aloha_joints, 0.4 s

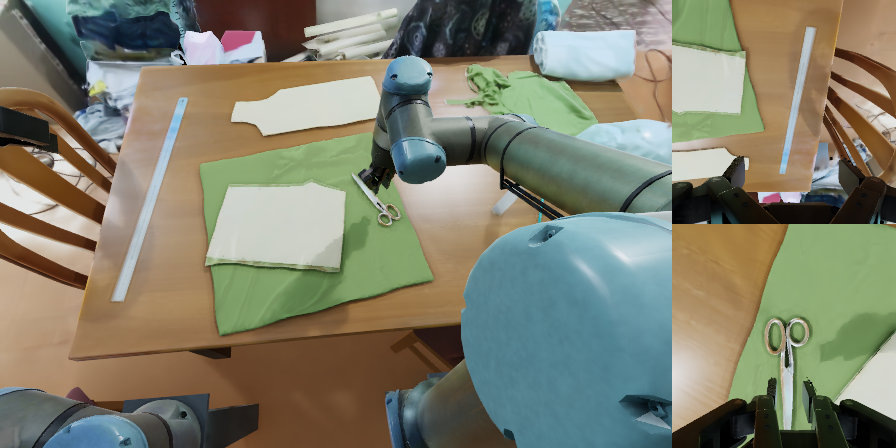R joints 91 -79 115 -127 -90 -29, 497 -169 86, 0 0 -100, -50 86 0, 28. L joints 73 -126 113 -104 -82 -16, 377 370 402, 46 1 -89, -2 100 0, 88. Camera 63 -6 749, 45 -7 -89, -8 -100 3
[1.282, -2.194, 1.973, -1.817, -1.432, -0.271, 1.00, 1.583, -1.382, 2.007, -2.208, -1.579, -0.506, 0.31]

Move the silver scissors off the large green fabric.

[1.282, -2.194, 1.973, -1.817, -1.432, -0.271, 1.00, 1.582, -1.313, 2.051, -2.324, -1.579, -0.514, 0.32]
